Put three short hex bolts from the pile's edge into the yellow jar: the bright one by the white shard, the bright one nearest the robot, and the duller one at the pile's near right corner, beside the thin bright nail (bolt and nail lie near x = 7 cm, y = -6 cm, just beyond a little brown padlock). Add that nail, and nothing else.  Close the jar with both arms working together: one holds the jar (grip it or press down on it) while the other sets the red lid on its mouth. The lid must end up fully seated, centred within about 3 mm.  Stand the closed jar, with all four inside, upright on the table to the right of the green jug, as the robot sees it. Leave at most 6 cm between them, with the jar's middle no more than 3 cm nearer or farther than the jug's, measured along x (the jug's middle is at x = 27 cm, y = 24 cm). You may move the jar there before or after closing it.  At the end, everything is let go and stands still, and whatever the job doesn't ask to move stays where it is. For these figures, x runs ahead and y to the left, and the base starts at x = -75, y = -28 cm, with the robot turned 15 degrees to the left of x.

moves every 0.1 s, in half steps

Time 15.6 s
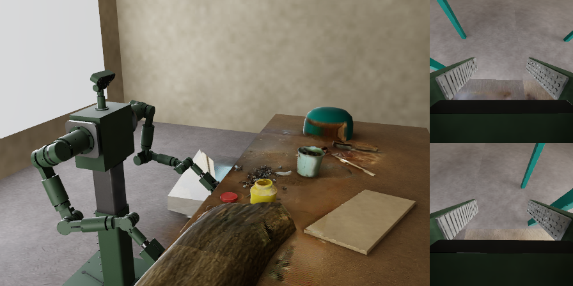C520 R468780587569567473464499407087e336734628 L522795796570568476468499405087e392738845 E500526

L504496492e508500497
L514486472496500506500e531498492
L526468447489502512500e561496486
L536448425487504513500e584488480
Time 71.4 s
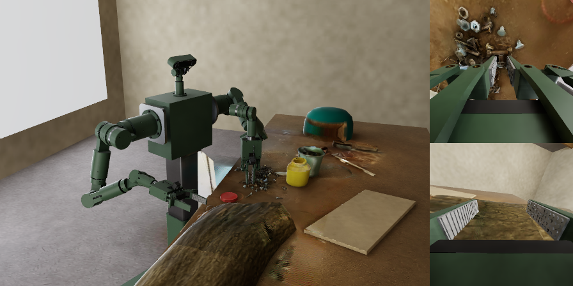C520 R490675567580507440442486420086e361709644 L544705679500600500401500486020e561663736 E500526

L500500500500500500480
L500498500500500500484
L500500500500500500484
L502500499500500500484
L500486500
L500474500
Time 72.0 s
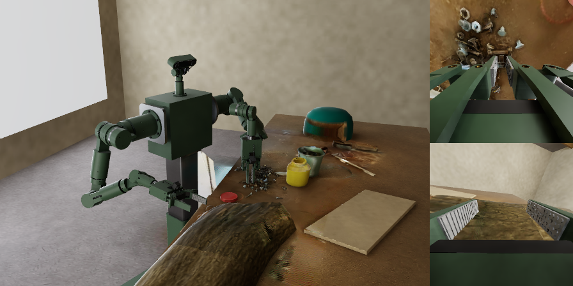C520 R490675567580507440442486420086e361709644 L545704679500600500401500486017e561662735 E500526

L500484500
L500484500
L500474500
L499484498
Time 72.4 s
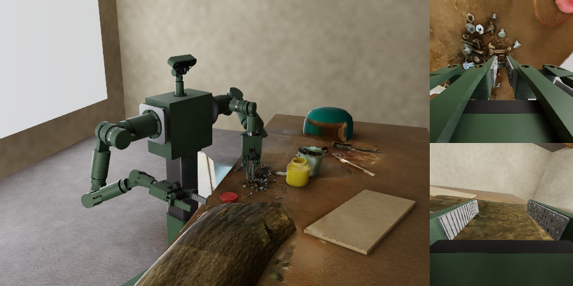C520 R490675567580507440442485420086e361709644 L545700679500600500401500486017e561659734 E500526

L502490499
L506486500
L506484500
L506486500
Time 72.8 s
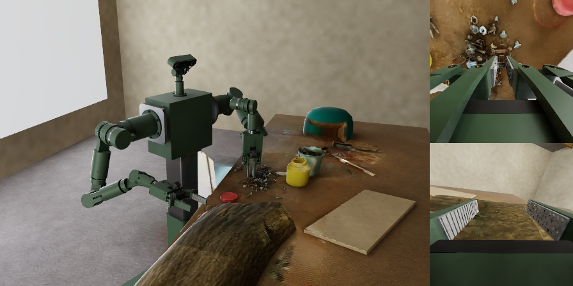C520 R490675567580507440442485420086e361709644 L545697679500600500401500486017e561657734 E500526

L503492500
hold
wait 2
L516490494497492500490e503494500
L561468484493470498490e511480501
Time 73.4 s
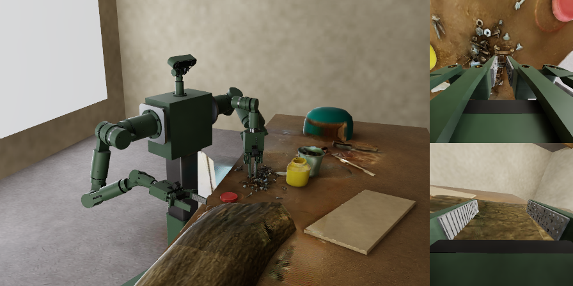C520 R490675567580507440442485420086e361709644 L550695678501600498402500479017e562655734 E500526

L610442480490444495490e517464501
L640424489490426495490e520450501
L647418504490420498490e521444503
L637420523490422501490e520446504
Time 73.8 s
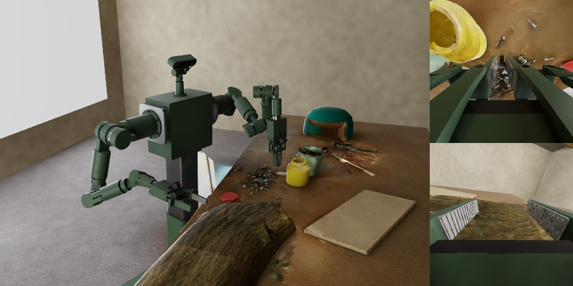C520 R490675567580507440442486420086e361709644 L576681677505600494424500435017e566647734 E500526

L614432536491430502490e517452507
L580450534495446504490e512460505
L543470521498468504490e505474503
L515488508498488501490e501490502
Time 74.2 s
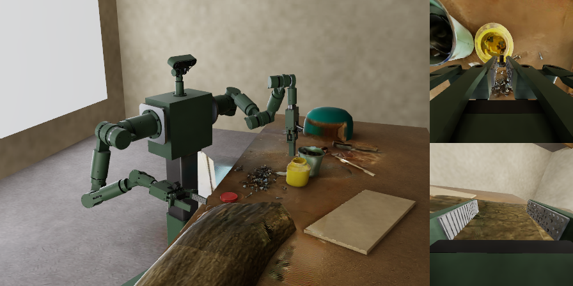C520 R490675567580507440442486420086e361709644 L594670684506600492457495410017e568638735 E500526

hold
hold
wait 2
L507504502
L514510501
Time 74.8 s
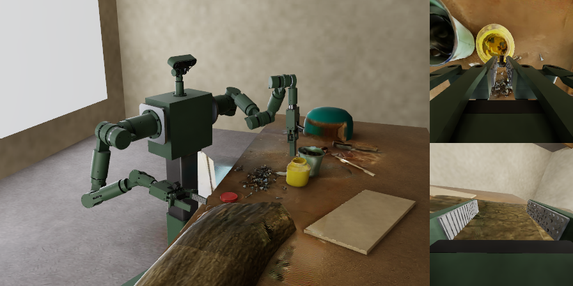C520 R490675567580507440442486420086e361709644 L595670684506599492458495410017e569639735 E500526

L517510501
L518510503
L517510501
L517510501
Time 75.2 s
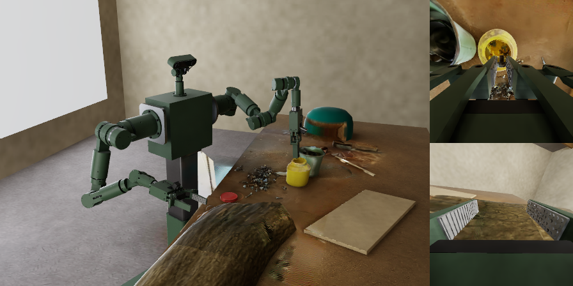C520 R490675567580507440442486420086e361709644 L600673684506599492458495410017e571640737 E500526

L517512504
L517512504501500502490
L510516499
L503520497
